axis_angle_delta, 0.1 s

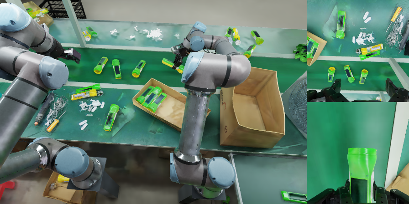R 724 -129 100, -10 40 -91, -99 4 13, 42. L 372 370 420, 46 1 -89, -3 100 0, 88. Camera -176 -35 936, 57 3 -82, 7 -100 1

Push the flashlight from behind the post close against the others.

right position: -0.4 0.1 0.2; rotation: -0.49 -0.75 0.44 0.8; gripper: 0.2
